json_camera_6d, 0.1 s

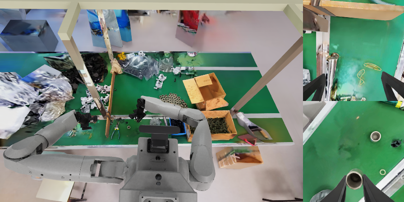R -119 170 1421, -22 79 56, -68 -54 50, 25. L -504 187 1344, 19 37 91, 13 91 -40, 84. Camera 1422, 2 -51 -86
{"right": {"position": [-0.119, 0.170, 1.421], "rotation": [-0.703, 0.271, -0.658, -0.676, -0.543, 0.498], "gripper": 0.025}, "left": {"position": [-0.504, 0.187, 1.344], "rotation": [0.973, -0.195, -0.120, 0.132, 0.906, -0.401], "gripper": 0.084}}

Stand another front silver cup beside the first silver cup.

{"right": {"position": [-0.142, 0.188, 1.428], "rotation": [-0.700, 0.262, -0.664, -0.676, -0.542, 0.499], "gripper": 0.017}, "left": {"position": [-0.506, 0.189, 1.344], "rotation": [0.974, -0.194, -0.116, 0.133, 0.907, -0.399], "gripper": 0.085}}
